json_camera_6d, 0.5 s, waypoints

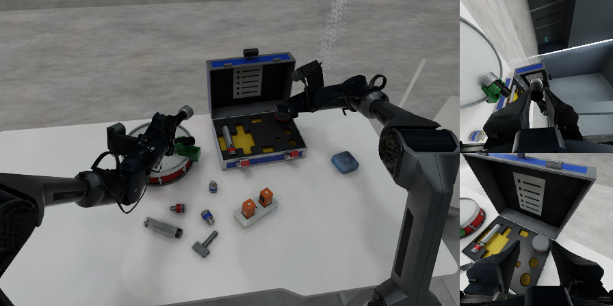R 172 -142 899, -53 -3 85, 77 -43 47, 57. L -137 -66 739, 29 -60 74, 22 -71 -67, 24. Camera 723, 2 -65 -76
{"right": {"position": [0.172, -0.142, 0.899], "rotation": [-0.347, -0.903, -0.254, 0.771, -0.429, 0.470], "gripper": 0.057}, "left": {"position": [-0.137, -0.066, 0.739], "rotation": [-0.930, -0.358, 0.078, 0.218, -0.712, -0.667], "gripper": 0.024}}

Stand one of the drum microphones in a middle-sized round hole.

{"right": {"position": [0.142, -0.140, 0.864], "rotation": [-0.124, -0.985, -0.122, 0.782, -0.173, 0.599], "gripper": 0.058}, "left": {"position": [-0.083, -0.088, 0.728], "rotation": [-0.847, -0.519, 0.114, 0.231, -0.553, -0.800], "gripper": 0.000}}
